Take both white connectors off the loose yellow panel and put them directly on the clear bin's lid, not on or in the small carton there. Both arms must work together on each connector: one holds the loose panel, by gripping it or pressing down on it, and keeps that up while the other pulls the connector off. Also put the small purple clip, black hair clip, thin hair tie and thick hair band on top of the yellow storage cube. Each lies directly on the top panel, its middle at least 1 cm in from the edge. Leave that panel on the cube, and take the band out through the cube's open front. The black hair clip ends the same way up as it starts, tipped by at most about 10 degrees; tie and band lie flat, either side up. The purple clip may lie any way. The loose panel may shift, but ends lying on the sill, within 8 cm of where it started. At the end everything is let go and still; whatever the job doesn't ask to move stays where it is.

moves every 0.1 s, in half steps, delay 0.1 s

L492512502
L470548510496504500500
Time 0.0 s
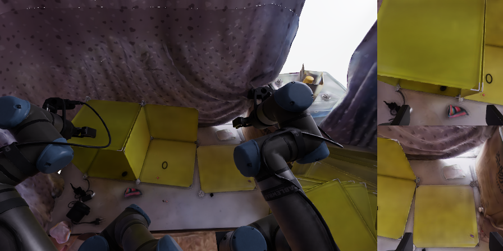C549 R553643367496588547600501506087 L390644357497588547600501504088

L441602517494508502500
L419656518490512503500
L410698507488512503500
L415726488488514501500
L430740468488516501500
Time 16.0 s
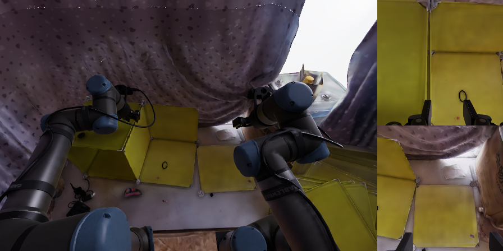C549 R553643367496588547600501506087 L432676402510594533599494489041

L714676499486492499500
L725684468488492501500
L725688440488492503500
L722686408490490507500
L706682383494490506500
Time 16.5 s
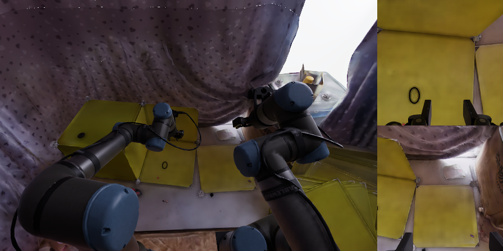C549 R553643367496588547600501506087 L482717395507597524600494496041

L687674362496490506500
L660662351498492506500
L636648345500494506500
L608632348502494506500
L581612362502494504500
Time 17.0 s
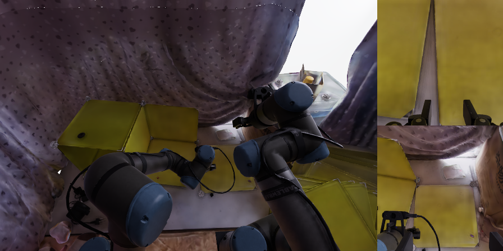C549 R553643367496588547600501506087 L518752362501597524600498502041

L558590383502496504500
L537566410502498502500
L521540445
L509518476
L502506494
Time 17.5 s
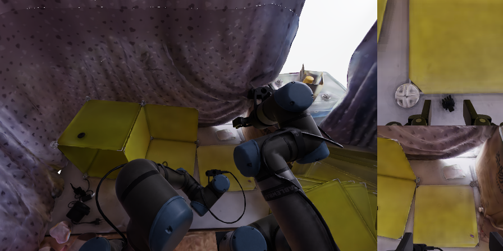C549 R553643367496588547600501506087 L527765344499597525600500505041

hold
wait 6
L502520498
L508556494
L508570492
L506546496
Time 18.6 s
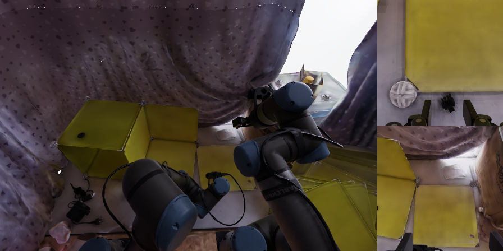C549 R553643367496588547600501506087 L527774343499597525600500505041

L502512500
hold
L502498502
L502498502
L502498502
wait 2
L502500502502498500500
L502502502
L502504502
L500506500
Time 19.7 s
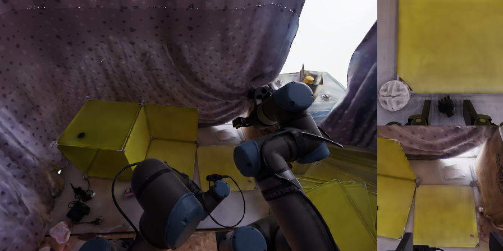C549 R553643367496588547600501506087 L528775343499597526600500505041

L500504500
L500504500
L500504500
L500506500
L500504500
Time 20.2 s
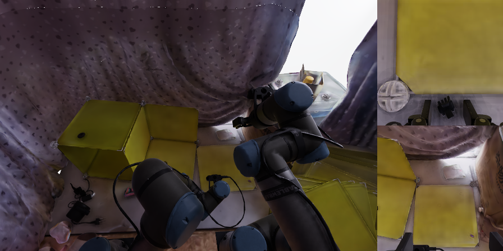C549 R553643367496588547600501506087 L528776343499597526600500505041

L500504500
hold
L500504500
L500500500
hold
L498498498
L498496500
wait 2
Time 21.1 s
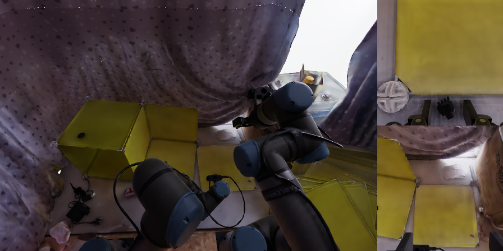C549 R553643367496588547600501506087 L528776343499597526600500505041

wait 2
L500498500
L500498498500500500466
L500498498500500500466
L500498500500500500467
L500500500500500500485
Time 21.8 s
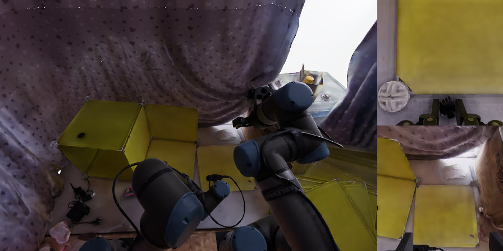C549 R553643367496588547600501506087 L528776343499597526600500505019

L500500500500500500488
L502500500500500500488
L492478504500500500488
L484458507
L459426518
L441414525
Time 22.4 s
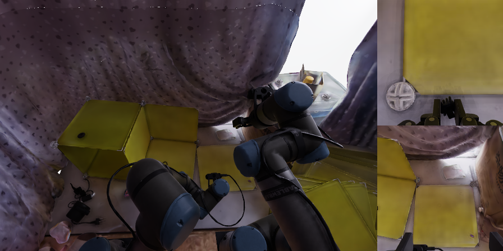C549 R553643367496588547600501506087 L525769344499597526600500505019

L424402534
L420404534
L418404536
L418406536
L418406536
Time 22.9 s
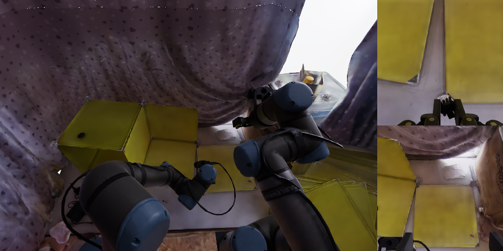C549 R553643367496588547600501506087 L508747352499597526600500505019

L416406534
L416404534
L416404534
L416406534
L414408533
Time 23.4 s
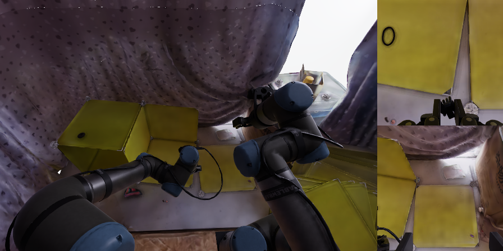C549 R553643367496588547600501506087 L489725360499597526600500505019

L410410533
L408412533
L403416529
L401418527
L397422525
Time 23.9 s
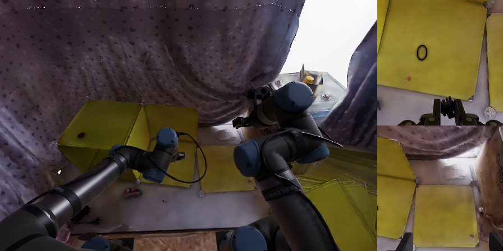C549 R553643367496588547600501506087 L467706366499597526600500505019

L395424525
L393424524
L395424523
L395424523
L395424523
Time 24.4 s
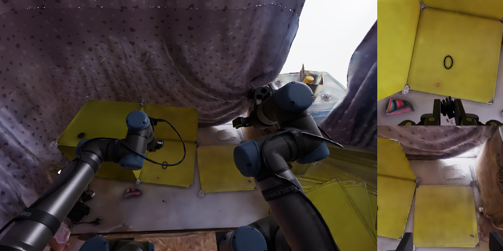C549 R553643367496588547600501506087 L444689372499597526600500505019

L393424524
L393426522
L391428522
L391430522
L391432522
